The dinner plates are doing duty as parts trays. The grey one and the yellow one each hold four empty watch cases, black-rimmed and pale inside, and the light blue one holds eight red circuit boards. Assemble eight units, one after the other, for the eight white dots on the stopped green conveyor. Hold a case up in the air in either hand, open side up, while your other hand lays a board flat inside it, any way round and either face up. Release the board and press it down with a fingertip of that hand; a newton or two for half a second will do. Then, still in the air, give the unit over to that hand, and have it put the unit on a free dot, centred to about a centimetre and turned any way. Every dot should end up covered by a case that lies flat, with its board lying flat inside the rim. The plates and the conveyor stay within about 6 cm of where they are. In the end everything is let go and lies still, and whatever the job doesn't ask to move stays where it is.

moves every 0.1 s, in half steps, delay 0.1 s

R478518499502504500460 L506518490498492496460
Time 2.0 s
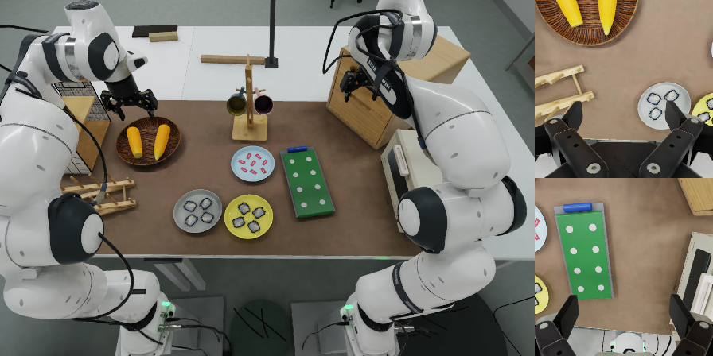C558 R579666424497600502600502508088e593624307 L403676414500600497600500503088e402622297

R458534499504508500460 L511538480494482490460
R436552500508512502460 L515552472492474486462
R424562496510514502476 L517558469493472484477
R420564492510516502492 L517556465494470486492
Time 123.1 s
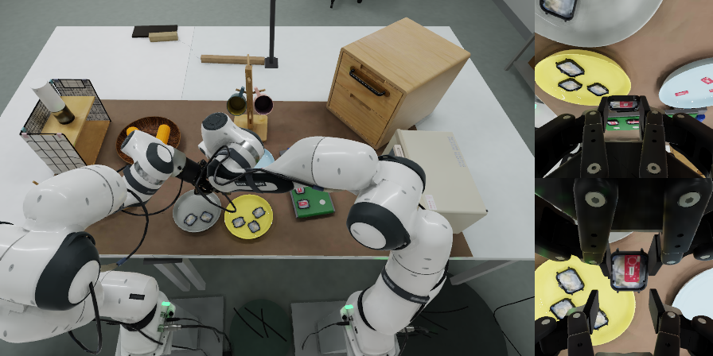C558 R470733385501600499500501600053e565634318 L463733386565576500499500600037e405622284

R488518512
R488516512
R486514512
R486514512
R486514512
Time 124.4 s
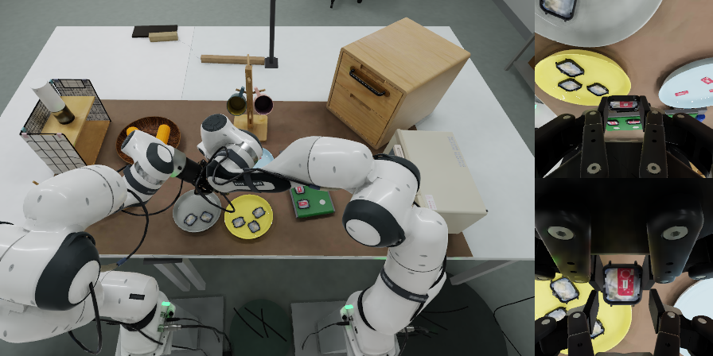C558 R468736387499600500499500600053e564635320 L463733386564576500499500600037e405622284

R504500496
R504500496
R506500496
R506500496
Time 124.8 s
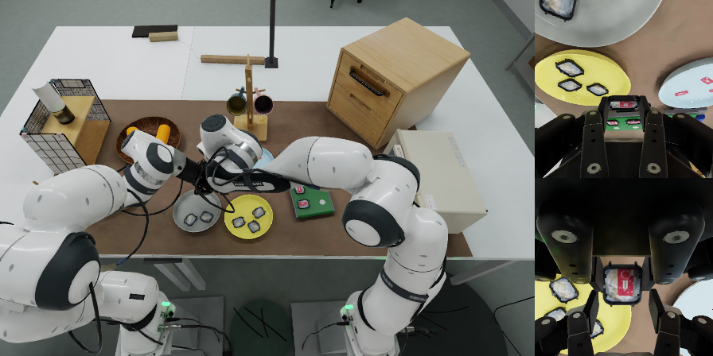C558 R468736387500600500499500600053e563635320 L463733386564576501499500600037e405622284

R504500498
hold
hold
hold
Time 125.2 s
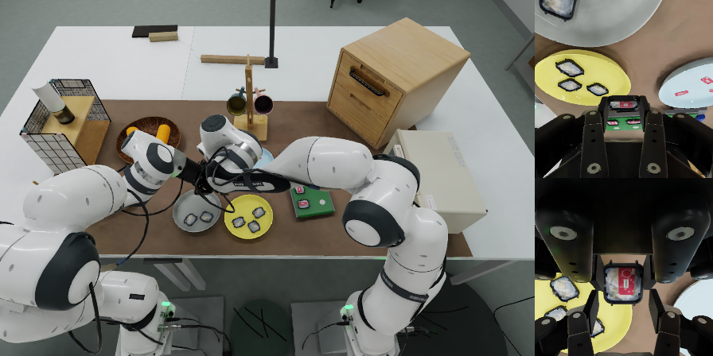C558 R469736386500600499499501600053e563635320 L463733386564576501499500600037e405622284

R502498500500500500460
R502498500500500500460
R500498500500500500460
R502498500500500500463
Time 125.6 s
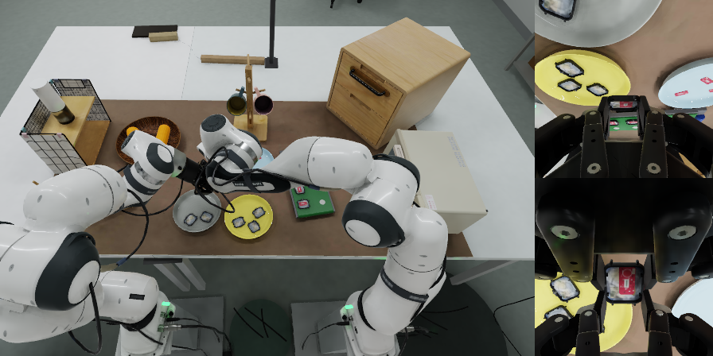C558 R469736386500600499499501600037e563635320 L463733386564577501499500600037e405622284

R502498500500500500464
R502498500500500500464
hold
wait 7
L500500500500500500514
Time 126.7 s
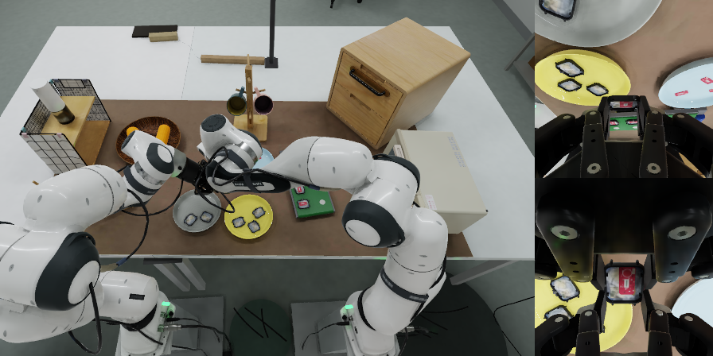C558 R469736386501600499499501600037e563635320 L463733386564576501499500600037e405622284

L498500500500500500512
L498500500500500500512
L498500500500500500507
R518500499 L494498500
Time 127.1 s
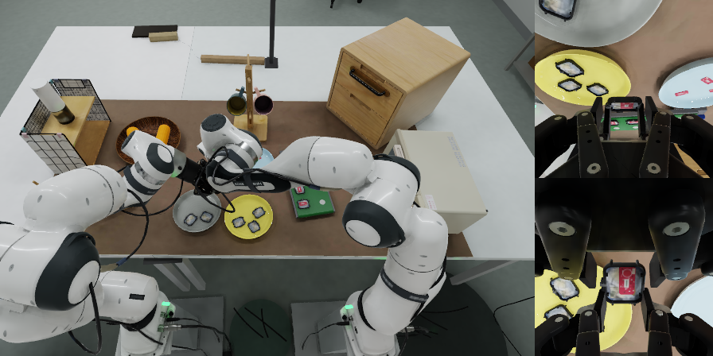C558 R469735386501600500500500600037e564635319 L463733386564576501499500600049e405622284

R536502497 L488496500
R564504494 L482494501
R586504491500496502490 L476492499
R590504487500494502490 L474490499
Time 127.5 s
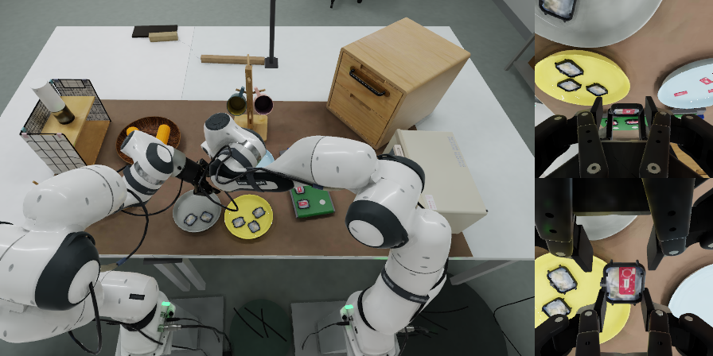C558 R474735387502600500501500600037e566633318 L462733386565576501499500600049e405622284

R593504483500494506490 L468490495
R595504481500492506490 L462488491
R597506479500492508490 L458488487
R573506482502494508490 L464488485
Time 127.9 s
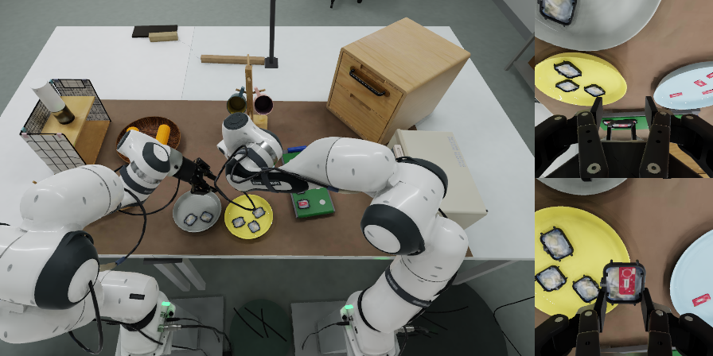C558 R490735387503600499498501600037e573629312 L459732387565576502497500600049e404622283

R573506482502494508490 L463494479500512502500
R577506482502492508490 L461498473500518502500
R585508483500492508490 L455502471500522502500
R569506484502494508490 L461500475500518502500
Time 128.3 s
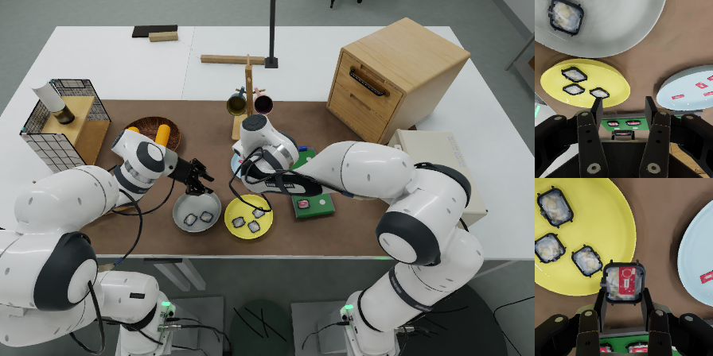C558 R502736386503600499496501600037e578625306 L455732385565576499502500600049e404622283

R570506486502494508490 L463504473500520500500
R575506484502492506490 L465508469500522500500
R585508485502492506490 L463512467500524502500
R564506488502492508490 L467510473500520502500
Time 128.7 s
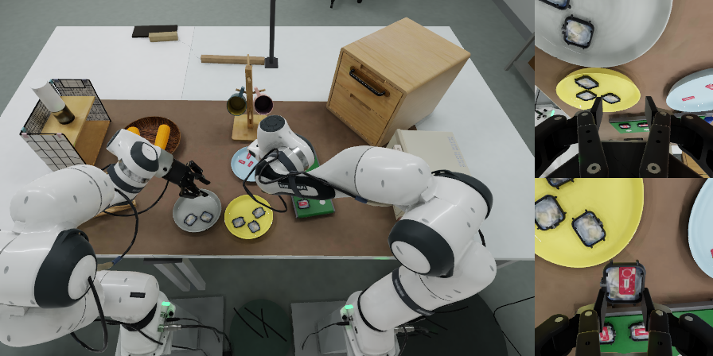C558 R512736385504600499495501600037e583624301 L452733382564576495508500600049e403622283

R566508488502492508490 L469512473500520502500
R570508486502492508490 L469516471500520500500
R582510487504492508490 L465520469498524500500
R564508490504494508490 L469516475498520500500
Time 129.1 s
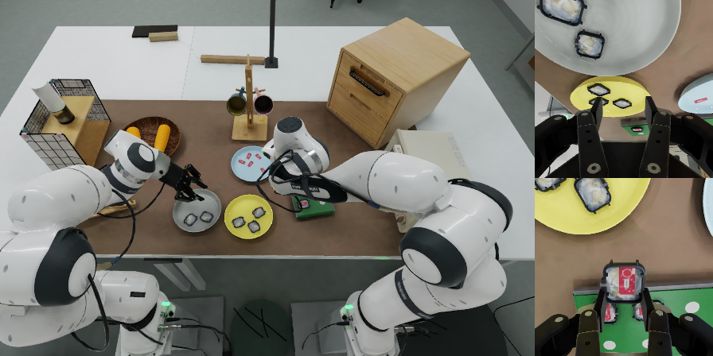C558 R524737384504600498492502600037e587622295 L449735379564577490516499599049e403622283

R566508490504494508490 L469518475498520500500
R570508488504494508490 L471520475498522500500
R580510490504492508490 L469522471498524500500
R564510492504494508490 L473518475498520500500
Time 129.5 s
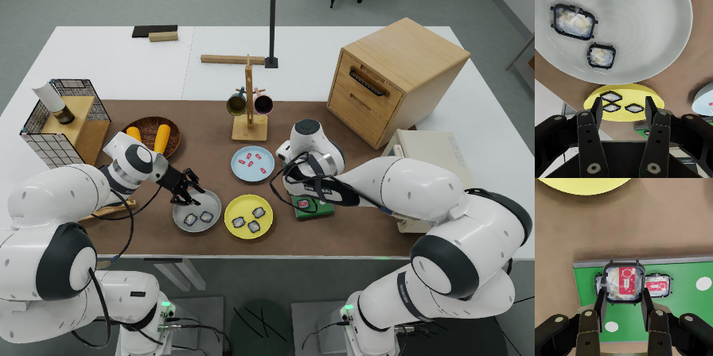C558 R536738383503600498490502600037e590622290 L446738375563577485524499597049e403622285

R566512492504494508490 L473518477498520500500
R568514492504492508490 L473520475498520500500
R578516492504492506490 L471522473498522500500
R560514494504494506490 L475518479498518500500
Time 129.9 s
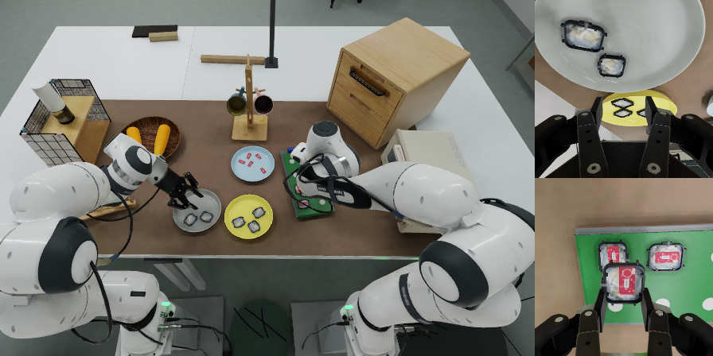C558 R549740382503600497488503599037e594621285 L444741372561577480533499595049e402621287

R562520494506494506490 L475518481498518500500
R560524496506494506490 L477516481498516500500
R562528496506494504490 L479516483498516500500
R552524500506494504490 L480512485498514500500
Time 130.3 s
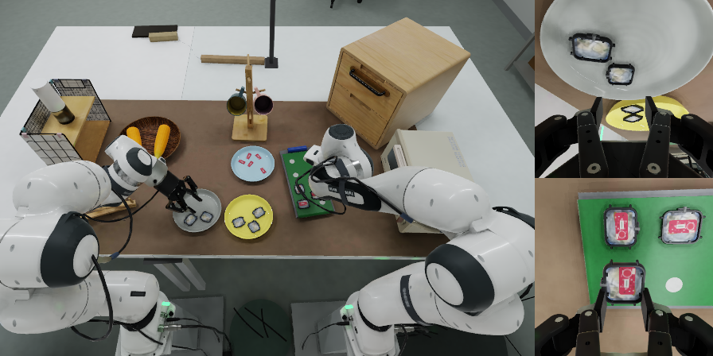C558 R559743380501600497487503599037e596621283 L442744370559577476538499593049e402621289

R534528501506494502490 L480512485498512500500
R520532505506494502490 L482510487498512500500
R510534504506494502490 L482510487498510500500
R508534506506496502490 L482508489498510500500
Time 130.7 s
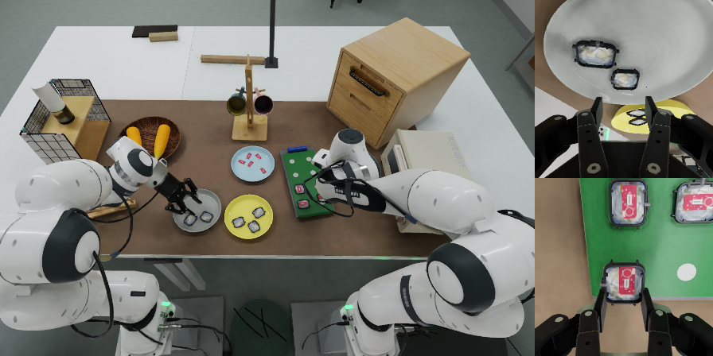C558 R563746379501600497486503599037e597621282 L442746369559577474541499591049e402621291

R506532510506496502490 L482508489498508500500
R504530512506496500490 L482510491498508500500
R504530512504496500490 L482510491498506500500
R504524512 L482508493498506500500
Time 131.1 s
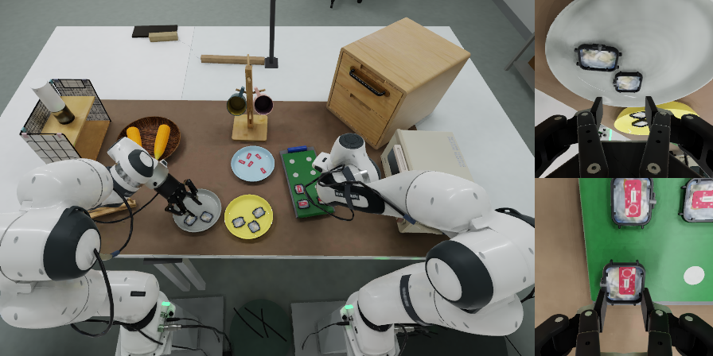C558 R564749379500600498486502599037e596621283 L442747368558577473542499591049e402621292

R502522514 L482508495
R502522514506496500490 L484510496
R502518514506496500490 L484508496
R504516512506496502490 L484506498
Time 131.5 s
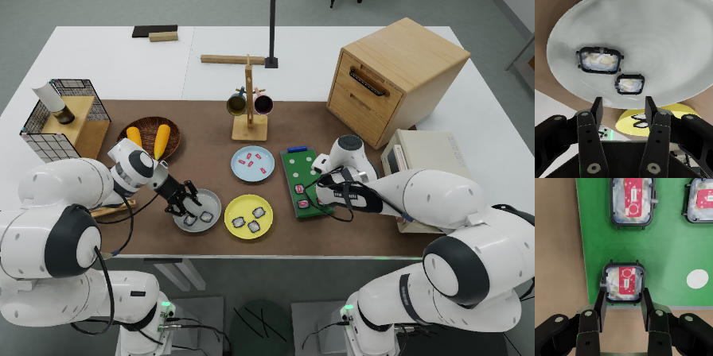C558 R564751379501600498486502599037e596621285 L441748368558576473543500591049e402622293

R502512512 L484504498
R502510512 L484504500
R502508512 L484502500
R502508510 L484502500
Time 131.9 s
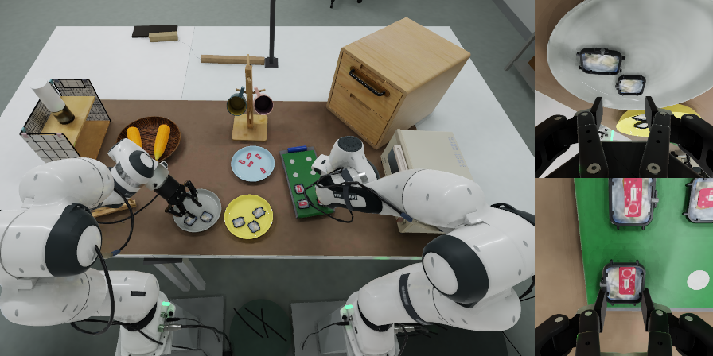C558 R564752379500600498485502599037e596621286 L441748368558576472543500590049e402622293

R502508508 L486502500
R502506506 L492500500
R500504504
hold
